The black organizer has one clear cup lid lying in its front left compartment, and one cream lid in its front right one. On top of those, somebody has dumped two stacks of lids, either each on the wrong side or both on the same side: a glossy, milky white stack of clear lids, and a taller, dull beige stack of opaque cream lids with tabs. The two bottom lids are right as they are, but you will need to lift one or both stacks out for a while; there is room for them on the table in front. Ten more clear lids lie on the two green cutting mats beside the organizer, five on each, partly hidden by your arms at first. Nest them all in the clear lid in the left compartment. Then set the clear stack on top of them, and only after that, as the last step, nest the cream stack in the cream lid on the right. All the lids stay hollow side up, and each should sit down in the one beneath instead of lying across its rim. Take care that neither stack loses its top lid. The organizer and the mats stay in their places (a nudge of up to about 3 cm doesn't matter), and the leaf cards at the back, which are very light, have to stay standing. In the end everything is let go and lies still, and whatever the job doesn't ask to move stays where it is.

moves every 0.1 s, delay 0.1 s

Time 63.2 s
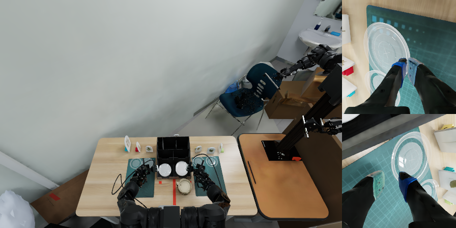C550 R542803376495577564535441573017e559732299 L449800374508584553516552416001e434730300

L519436463502503498500
L531435457502503498500
L555449462502504498500
L570465469502505498500e509509498
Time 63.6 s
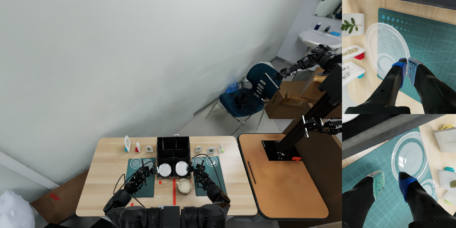C550 R542803376495577564535441573017e559732299 L454784363507584553516552416001e425729290

L573495487502504496500e526515512
L560516502502502498500
L540528509
L523532512
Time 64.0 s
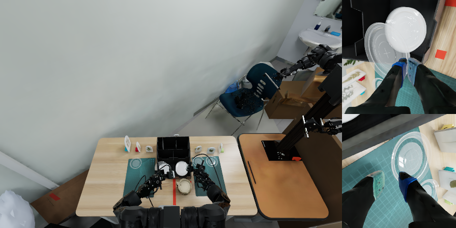C550 R542803376495577564535441573017e559732299 L481783357513583554514552416001e434734293

L507529512
L501523509
L499511506
L499502503
